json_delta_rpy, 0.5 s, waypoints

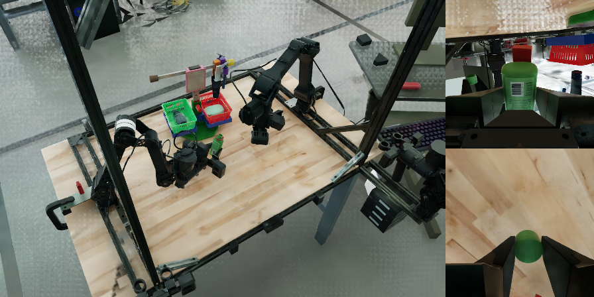R -114 -114 115, -3 8 -100, -79 61 8, 22. L -54 33 99, 35 -94 -7, 94 34 9, 38. Camera -791 462 1036, 57 -36 -74, -53 -85 0

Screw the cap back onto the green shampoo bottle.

{"right": {"position": {"x": 54.2, "y": 86.0, "z": 78.9}, "rotation": {"roll": 11.2, "pitch": 3.6, "yaw": -8.4}, "grip": 0.00}, "left": {"position": {"x": -0.2, "y": 0.0, "z": 0.0}, "grip": 0.00}}
